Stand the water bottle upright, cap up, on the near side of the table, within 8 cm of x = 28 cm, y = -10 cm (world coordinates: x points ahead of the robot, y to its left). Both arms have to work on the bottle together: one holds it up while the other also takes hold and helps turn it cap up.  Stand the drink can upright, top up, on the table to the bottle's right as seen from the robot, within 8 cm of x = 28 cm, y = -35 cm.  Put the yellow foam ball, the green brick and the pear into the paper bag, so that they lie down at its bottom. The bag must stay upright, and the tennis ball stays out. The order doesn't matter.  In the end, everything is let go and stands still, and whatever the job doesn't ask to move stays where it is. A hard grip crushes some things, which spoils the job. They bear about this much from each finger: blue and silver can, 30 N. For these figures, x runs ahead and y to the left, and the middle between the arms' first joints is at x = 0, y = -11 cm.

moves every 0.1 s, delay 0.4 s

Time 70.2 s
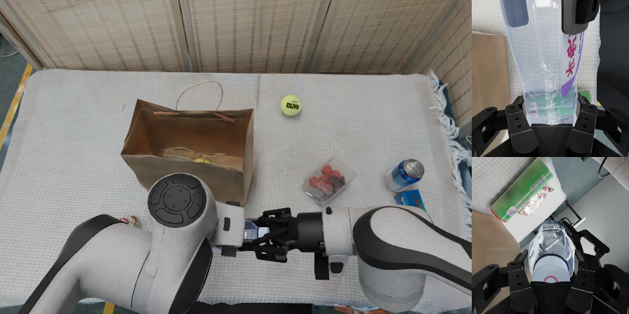C567 R503667277405532503477439424052e625594193 L482678278499600502491502400055e445563176

R501503499
R501503499
R501503499500499497490 L502501500500500498490
R500503499500499495490 L503503500500500496490
R500503498499499490490 L504507499500500490490
R499504497498500486490 L506511498499499485490
R498506496497500479490 L508517496499500479490
R497507495497500475490e454455490 L510521495499500475490
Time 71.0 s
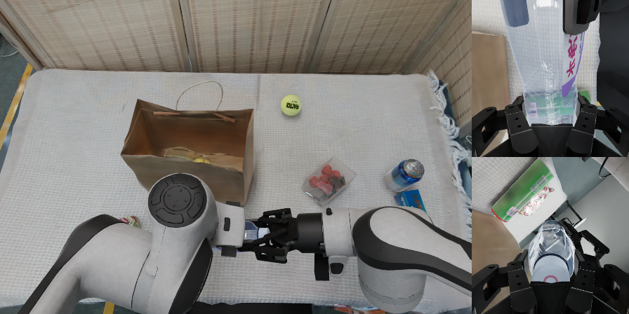C567 R504667277406533503477440424052e624592193 L482678278499600502491502400055e444563177

R496509495497500470490 L512524495500500471490
R495509495497500468490 L514525494500499469490
R494510495497500465490 L516525494500499467490
R494510496497500465490 L517524496500499467490
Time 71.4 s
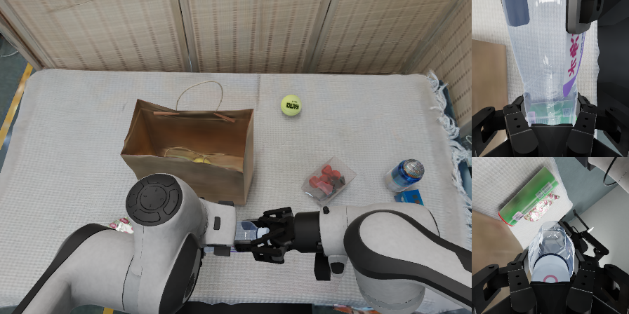C567 R503667277410544503470444423052e617585190 L484680278512599501492502400055e442563178

R493509498497500464490 L519521498500499466490
R493509500497500464490 L520518500501499466490
R492508502497500464490 L520515501500499467490
R492508503498501465490 L520513503501498467490
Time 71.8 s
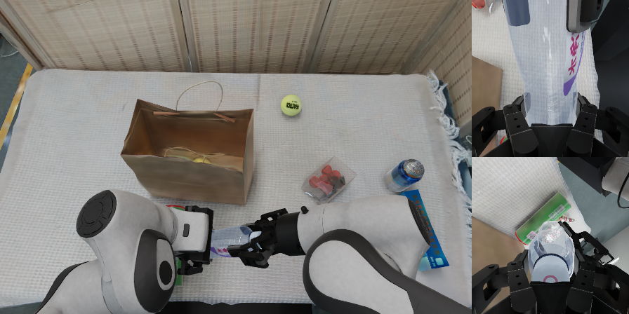C567 R502669274429570502454455424052e601572186 L487688275544590499493502400055e436560187

R493507506498501467490 L519510506501498469490
R493507507499501469490 L519508508502498471490
R494506509500501473490 L517505510502498474490
R494505509500501476490 L515502511502498477490
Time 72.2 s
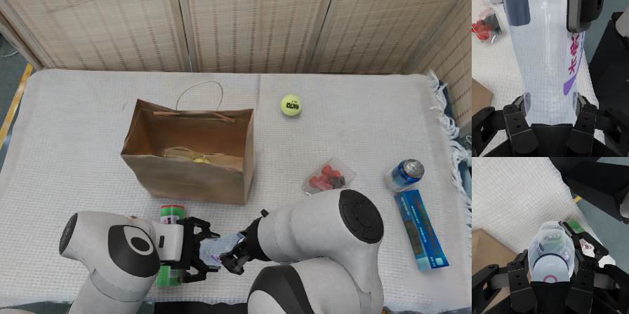C567 R499673271457590500441472424052e584565183 L492695272572569498495503400055e435560202

R495503509501501481490 L512499511502498482490
R497500509501501486490 L510496511503497486490
R498497509502501491490 L507493511503497490490
R499493508502501494490 L506490510504497493490
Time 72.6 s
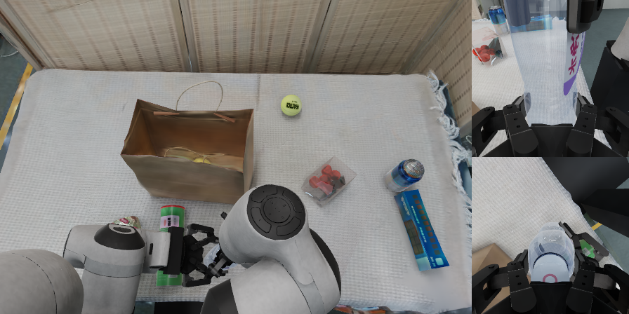C567 R497676270485599498436489424052e571561187 L496700270588547498496503400055e438562220

R499491507503501496490 L504487510504497495490
R499489506503501497490 L503486509504497496490
R499489506503501497490 L503486509504498496490
R499489505503501497490 L503486509504498496490
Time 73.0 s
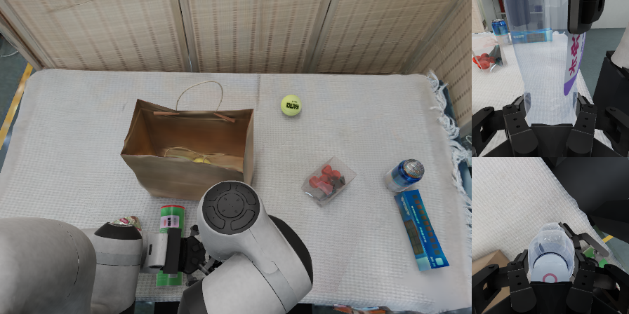C567 R496679270497600497435496424052e565560191 L498703270593537497496501400055e440566232

R499490505503502497490 L503486508504498496490
R498491504503502497490 L502487506504498496490
R498492502502502498490 L502489504503498497490
R498493501502502498490 L502490502502499498490
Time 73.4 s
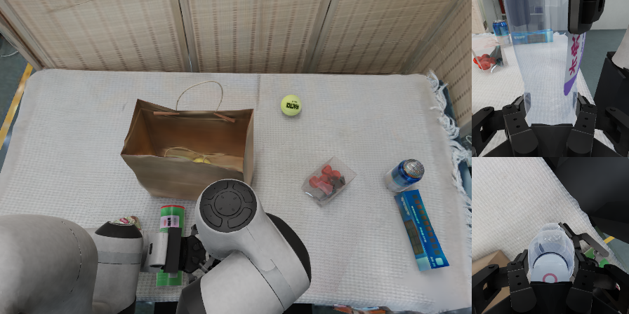C567 R496679271498600497436496424052e564560192 L499703271593537497497502400055e440567233

R498494500501503498490 L502491501
R498494499501502498490 L502492500
R498495499501502498490 L502492499
R498496498501502498490 L502493499
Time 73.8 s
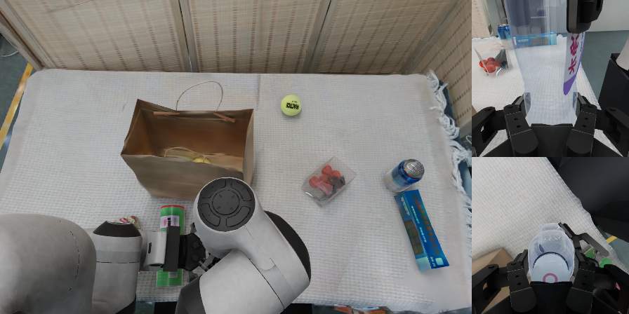C567 R496678272499600498436498423052e564560192 L499701273594535500498504400055e440567233

R498497498501502498490 L502494498
R498498497501502498490 L502495497
R498498497501502498490 L502496497
R498499497502502498490 L502496497
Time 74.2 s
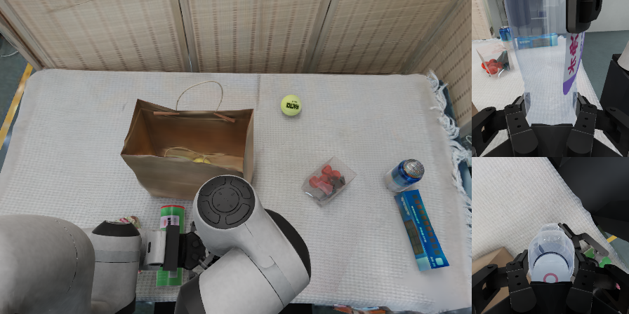C567 R496677273499600498436498423052e564560192 L499701273594534501499505400055e440566232

R498499497502502498490 L502497497
R498499497502502499490 L502497497
R498500497502502499490 L502498497
R498500498502502499490 L502498498
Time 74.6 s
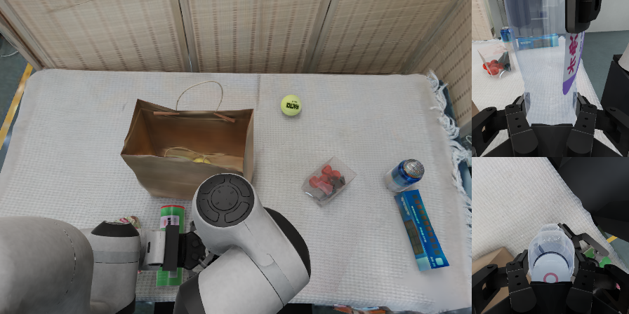C567 R497677273499600498436498423052e564560192 L499700273594534501499505400055e440566232

R498501498502502499490 L502498498
R498501498502502499490 L502499498
R498501498502502499490 L502499498
R498501498502502499490 L502499498499501499530
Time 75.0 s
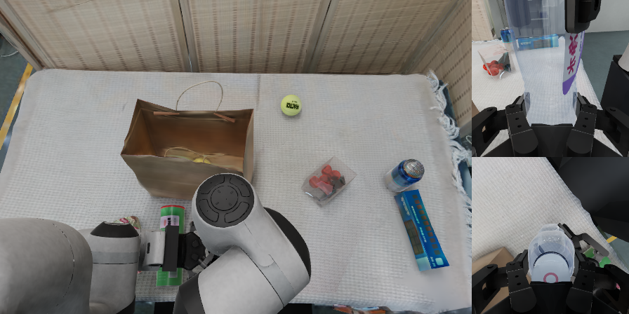C567 R497676273499600498436498423052e564560191 L499700273594534501499506400055e439566231

R498502498502502499490 L502500498499501499530
R498502498502502499490 L502500498499501499530
R497500499502502499490 L497507499499500503522
R493493506504502500490 L482522499498499508510
R491488510505501501490 L474528496498499509500
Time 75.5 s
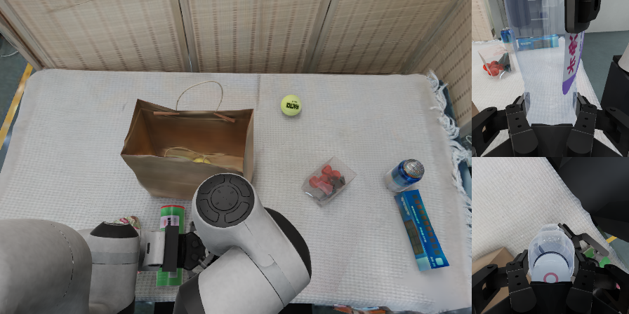C567 R497676272499600497436498423052e564560191 L499698273594533501499506400059e439566230

R492490509505500500490 L462523496498500507500
R493492510504500500490 L451516496498500507500
R493493509504500500490 L451512498498500506500
R493494509504501500490 L457509498498499505500
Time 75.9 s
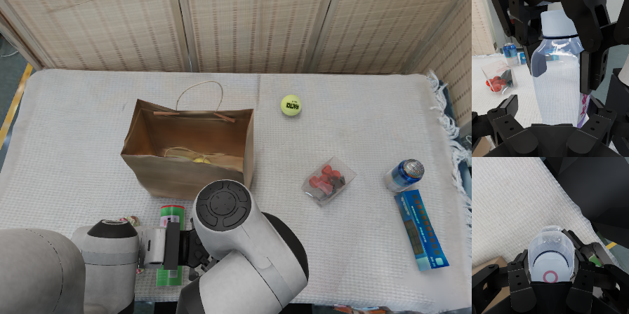C567 R498681270502600495436497423052e563559193 L502692274596528501499507400085e438564226

R492493509504501501490 L471511496498499504500
R492492509504501501490 L482515494498500504500
R492492509504501501490 L488519493497501504500
R493493508504501501490 L489521493497501504500
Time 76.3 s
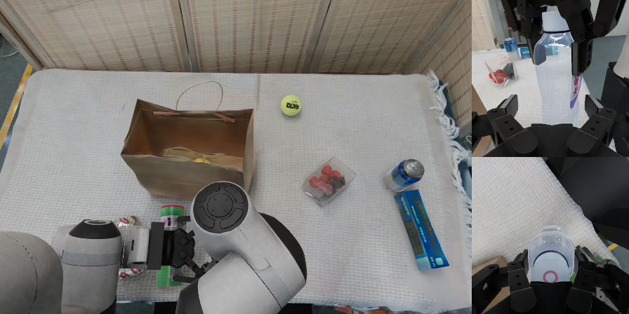C567 R499682270503600496437499423052e562559193 L492691274595530501499507400085e435563224

R493495508504501501490 L489522494497501504500
R493496508504501501490 L489522495497501504500
R493496508504501501490 L489522497497501504500
R493497508504502501490 L491520499498501504500
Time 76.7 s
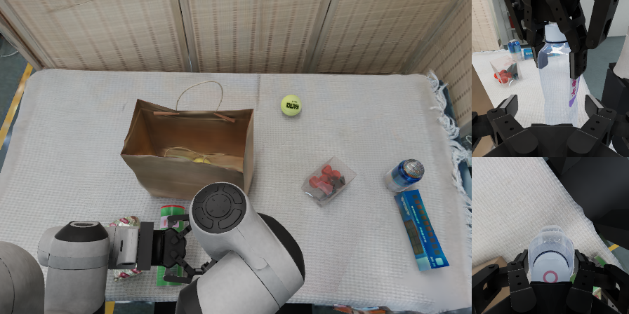C567 R498683270504600496437499422052e561559194 L489689274595530502500508400085e433562221

R493497508504502501533 L494516500498500503500
R493497508504501501533 L498511501
R494497508504501501533 L500506503
R494496508504501501527 L501502504
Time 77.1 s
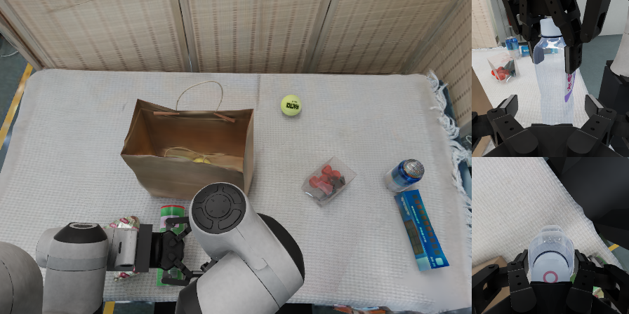C567 R498683270504600496437499422052e561559194 L487691273595532501499507400085e433562222

R494494506503501501515 L501500504
R496492504 L501499503
R497492503
R499493502 L502499499
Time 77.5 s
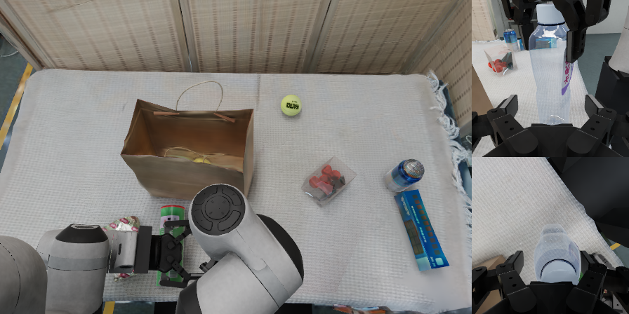C567 R498684271503600497437500423076e561559195 L486695272594534501499504400085e433563224

R500494502 L502500498
R502495500 L502500498
R502496499 L502500498
R502497498 L502500498
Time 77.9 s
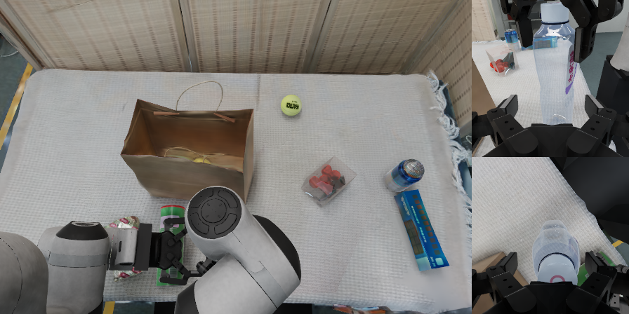C567 R496684272503600499436501423085e560559195 L486695273594534501499505400085e434563225

R502498497 L501500498
R502499497
R502500497
R502500498
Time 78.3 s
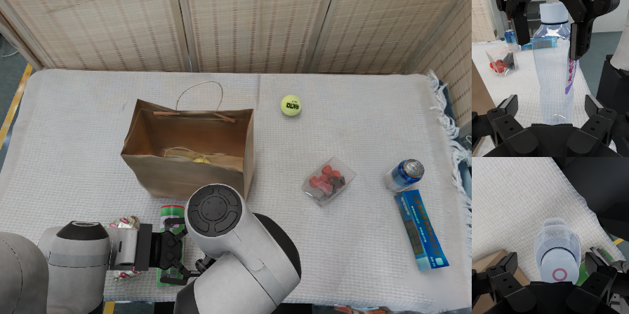C567 R496683273502600500436501423085e561559195 L486695273594534501499505400085e434563225

R501501499
hold
hold
hold
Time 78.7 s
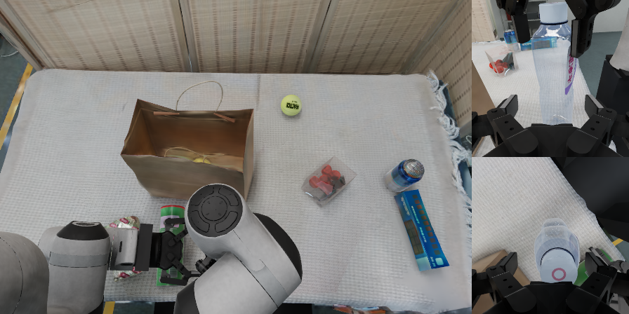C567 R496682273502600499436501423085e561559195 L486695273594534501499505400085e434563225

hold
hold
hold
hold
R500495499 L495496502
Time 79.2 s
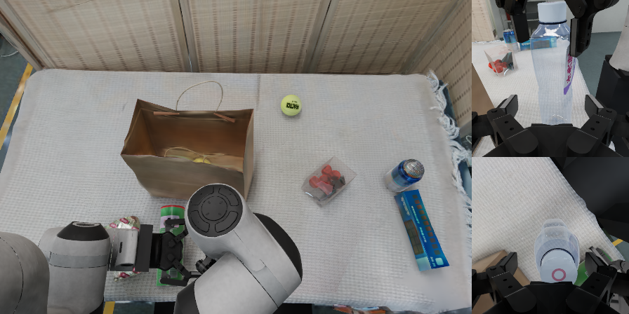C567 R496682272503600499436501423085e562559194 L486695272594534500499505400085e433563225

R499489499 L490494503
R498472498 L475485506500500501500
R496457498 L461477508500500503500
R494441499 L442461513500500511500
R493432500 L431446518500498518500
R505439506500501500500 L427435521501497529500
R517449512 L428428521502496536500
R540468523498503498500 L434428518503495540500
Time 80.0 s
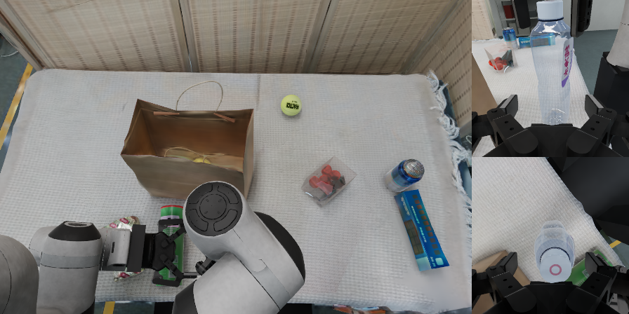C567 R497676271503600499436501423085e564560191 L480694272593536499497505400085e432563221

R558482533497503498500 L438432516503494542500
R572495540496502497500 L441440514503494544500
R578503544495502497500e488497507 L442446513502495545500
R579508544495501497500e483496513 L443450513501495544500
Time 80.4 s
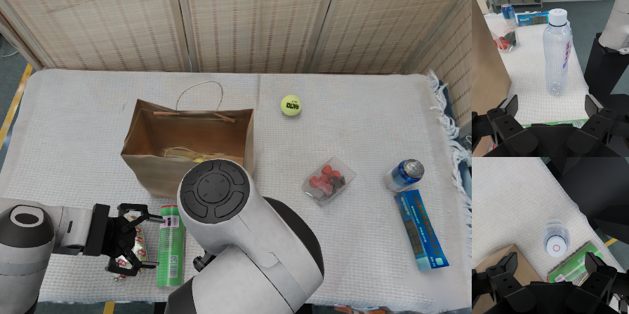C567 R499658272503600499436501424085e571561185 L459680277581559496494502400085e429560197

R578512545495501496500 L444451513500495543500
R577517546495501495500 L449455511500494538500
R576520548494501495500 L453459509500494534500
R575523550495501495500 L463468506500494526500
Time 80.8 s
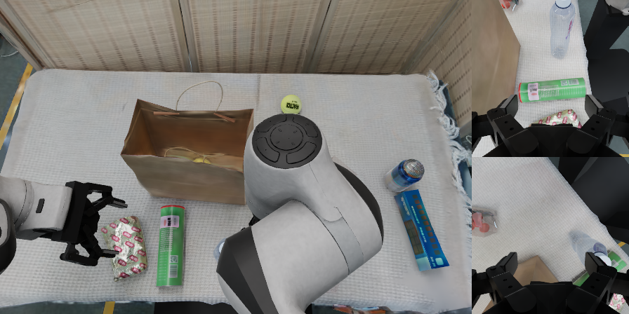C567 R521657283505600496432501426085e573562184 L443663281549587499494502400085e435564172

R576525553495501496500 L470474503500494520500
R577528554496501496500 L478482500500494513500
R578529555495501495500 L483487498501495509500
R579531554495501495500 L486489497501495506500
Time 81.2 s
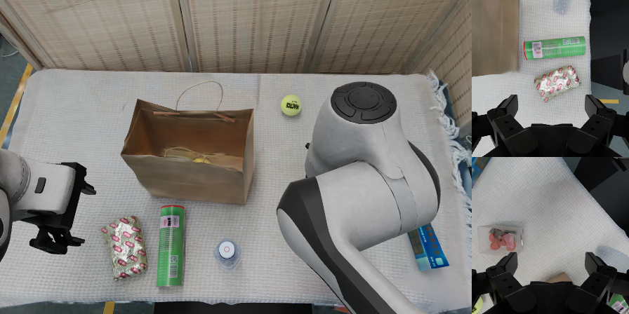C567 R545661293509599491430500428085e571561188 L430652284514599500494500400085e441566168

R580532554495500494500 L488490497501495506500
R579535554496500495500 L488490497501495506500
R578538553496501496500 L488490497501495506500
R575543551496501497500 L491490498501495504500
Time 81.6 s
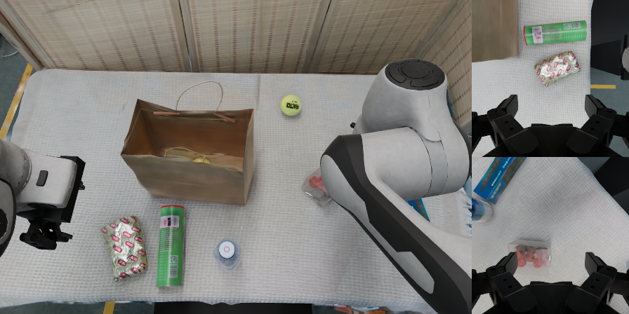C567 R569667304511599487428499431085e566560201 L427649285505600499494500400085e443566169

R573547549496501497500 L495492498501497503500
R561549542497500498500 L498495499
R550551535497500499500 L499499499
R532544526
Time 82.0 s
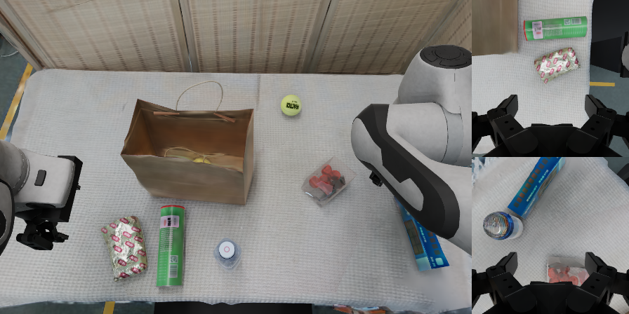C567 R593675315516597483427500432085e562563219 L425648285502600499496500400085e444566168

R519536520 L500503500
R508523517 L500503501
R501514515501499502500 L500503501
R499508514502499503500 L500503501
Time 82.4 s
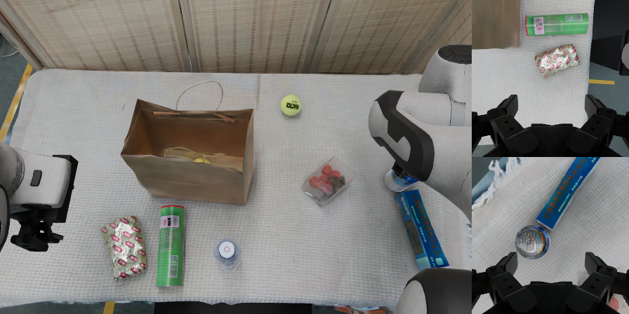C567 R611687323519596479425501434085e560570237 L424646284500600501499501400085e445567167

R498507513502499503500e507505507 L500503501
R498508512502499503500 L500503501
R498508511502499503500 L500503501
R500507509 L500503501
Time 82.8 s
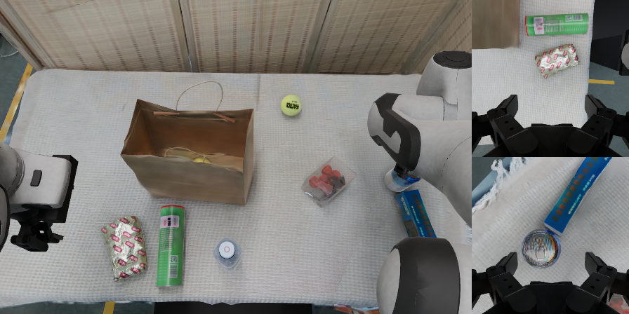C567 R615693325521595477425501434085e559574244 L424646284500600501499501400085e445567166

R501506507 L500503501
R501505505 L500502501
R500504503
R499503502
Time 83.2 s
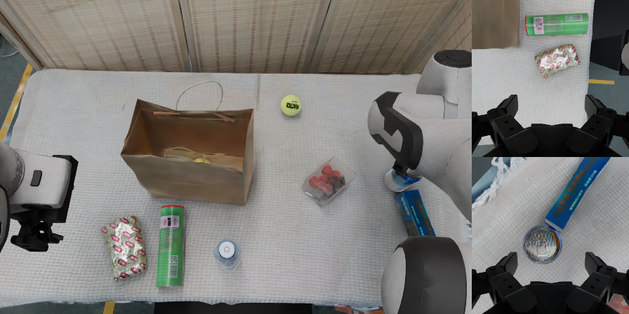C567 R614693326519596479425500433085e560575244 L424646284500600500499500400085e445567166

R499501501
hold
L500499502
R500498499 L500499502
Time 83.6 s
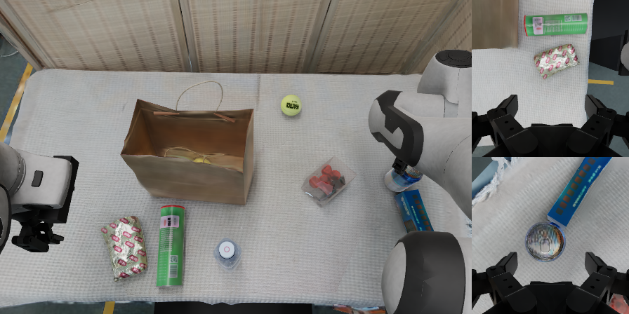C567 R615695328518596479426500433085e561576245 L424646284500600500499500400085e445567167

R500498498
R500499498
R500499498
R500499498
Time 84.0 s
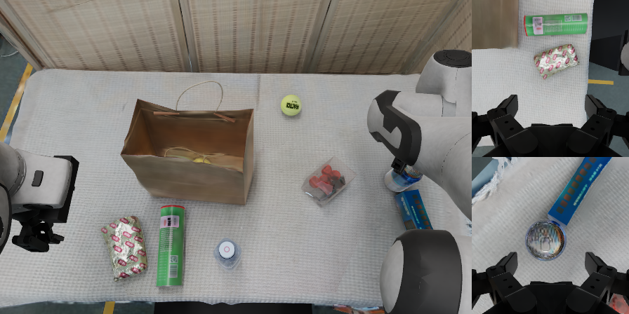C567 R614695328519596479426500433085e561576246 L424646284500600500499500400085e445567167

R500499498
R500499498
R500499498
R500499498
R500499498
R499499499
R500499498500497500500
R500499498500495500500
R501499497500488500500
R501499496500483500500
R502499494500475499500
R503498492500469499500
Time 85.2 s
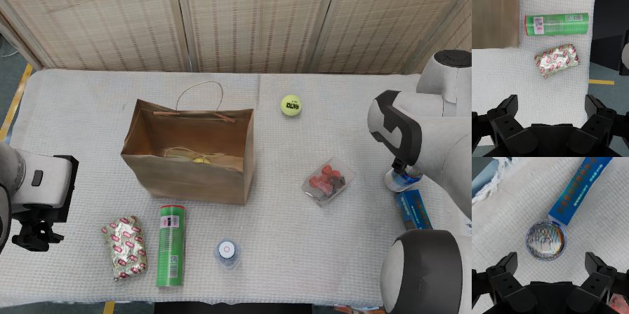C567 R615695328519596479427500432085e561576246 L424646285500600500499500400085e445567167

R502498491500468499500
R501498490500468499500
R501506490500475499500
R502514491500482499500
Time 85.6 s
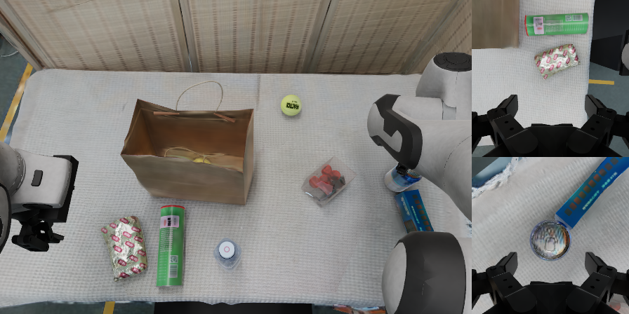C567 R616695329521596483440499420085e561575245 L424646285500600500499500400085e445567167

R505528491500489499500
R509538493500494499500
R509537495499496499500
R509534498499497498500
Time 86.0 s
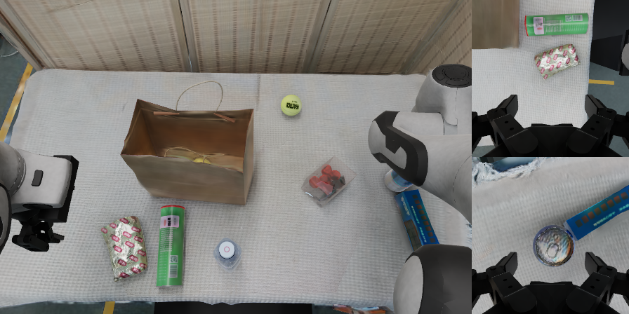C567 R617696328525596490466499406085e562573242 L424646285500600500499500400085e445567167

R505524501
R502515503
R500509503
R500505504
